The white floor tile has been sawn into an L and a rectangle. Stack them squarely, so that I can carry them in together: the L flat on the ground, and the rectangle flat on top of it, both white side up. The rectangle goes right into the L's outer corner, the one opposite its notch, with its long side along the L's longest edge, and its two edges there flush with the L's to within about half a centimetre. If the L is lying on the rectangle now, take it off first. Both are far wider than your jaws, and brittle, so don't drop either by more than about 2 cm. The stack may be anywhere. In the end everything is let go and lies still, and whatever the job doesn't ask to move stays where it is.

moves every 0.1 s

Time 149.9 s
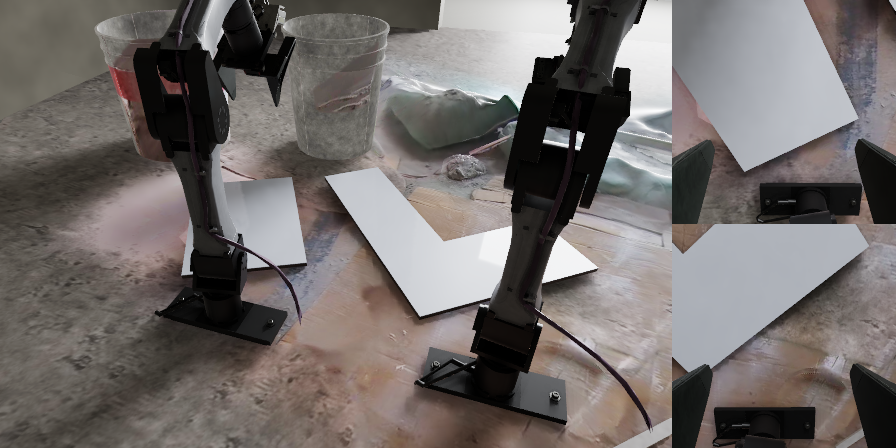C535 R593585435514587547595501469087 L463583477513588546595502469087

R488504502499502502500 L500505504500503500500
R477509503498504503500 L500509509499506500500
R467512504498505504500 L501512513499508500500
R466509503499508504500 L502513516500510499500
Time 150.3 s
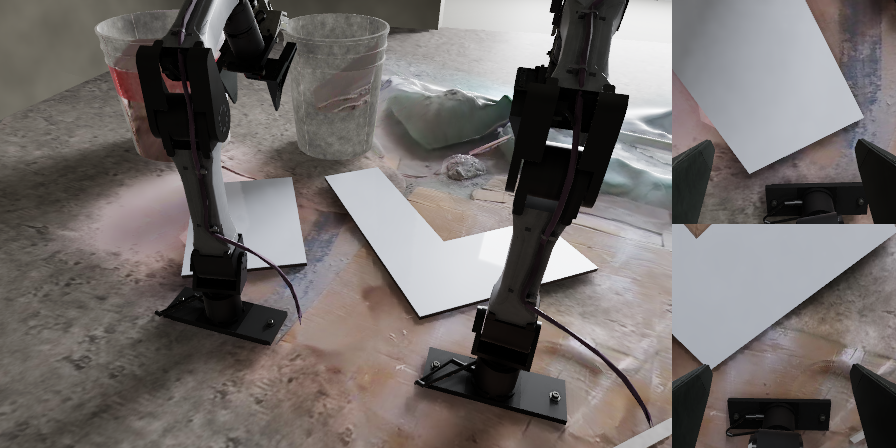C535 R585590436510591541595503469087 L463586479514589544594502465087

R465506504500511504500 L502515518500511498500
R463506505501512505500 L502516518500513498500
R461509505500513505500 L503517519500514497500
R474504503501511504500 L503512514500511497500
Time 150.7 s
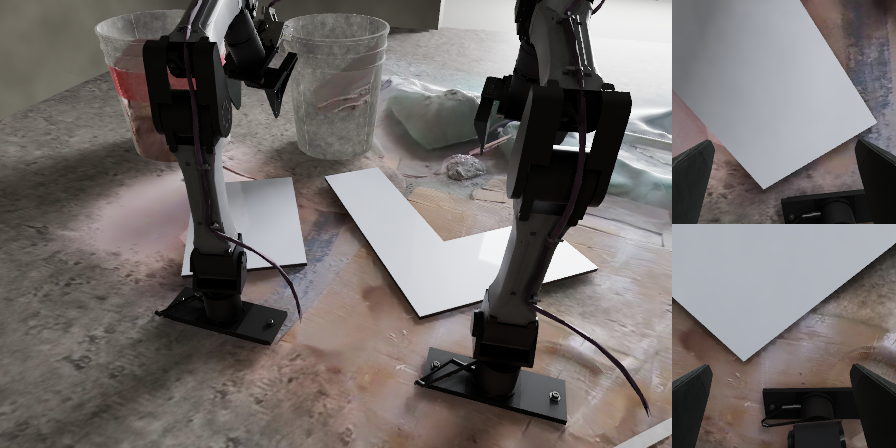C535 R574594437508593536593506464087 L463591484518589541590502457087

R474504504502512504500 L504512514500512497500
R470506505501512504500 L504512516500513497500
R462510506500511505500 L503516519500514497500
R474505505501510504500 L503512515500510498500
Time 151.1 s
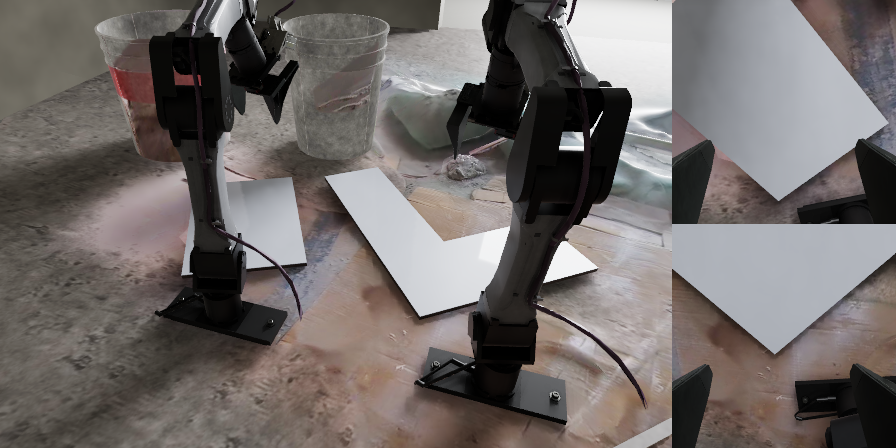C535 R563597438506594533590509457087 L463596488523590537585500448087

R475507507500511504500 L503512514501511497500
R470510508499511505500 L503512516501512497500
R462515509498511506500 L503516518500513497500
R460517510498512506500 L503519520500514497500
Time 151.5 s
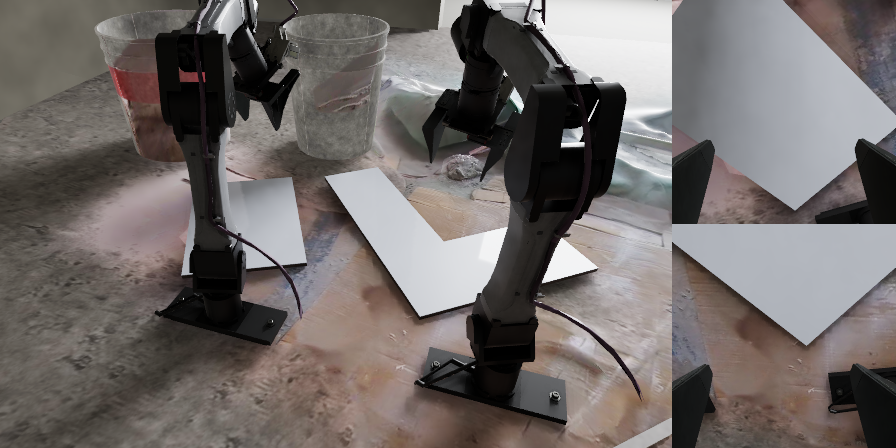C535 R551601439504595530586513450087 L463602493527591532579498439087

R460517510498513506500 L503517521501514497500
R460517509497513506500 L503516520501514496500
R472512507498511505500 L503510516502511497500
R471512508499511505500 L503508518503511496500
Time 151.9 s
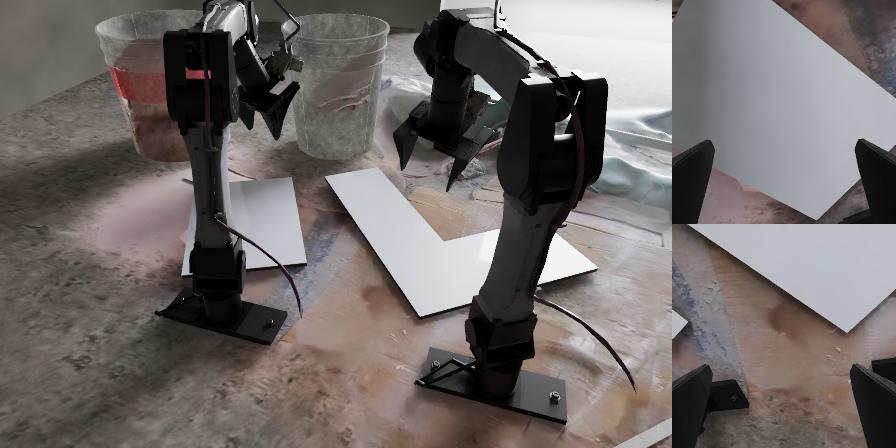C535 R540606441501597526580514442087 L464609497531592525572495430087

R466513508499510505500 L503507519504512496500
R459516508498510506500 L503510522503513496500
R468514507497509505500 L503505520504510496500
R468514506497510506500 L503504521505511496500
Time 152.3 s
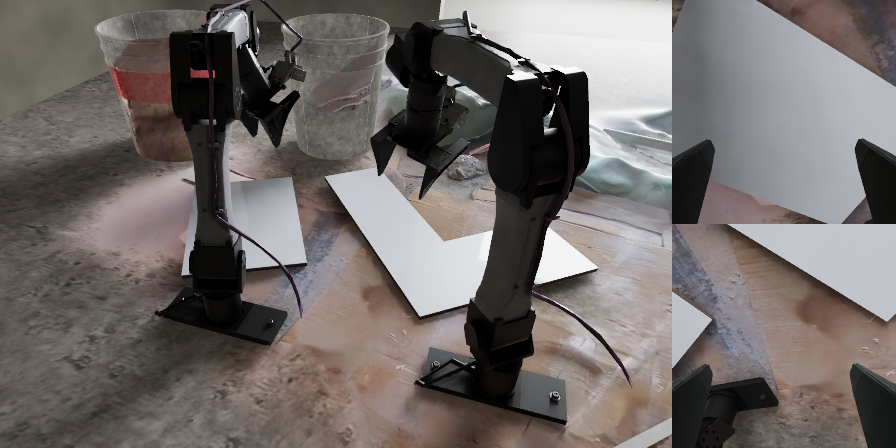C535 R530611442500597523575516435087 L464615500535592520564492424087

R463514507498510507500 L502505521505511496500
R456517507497510508500 L502509524504513496500
R468513504497508506500 L502506519504510496500
R468514504496508506500 L502506518504510496500
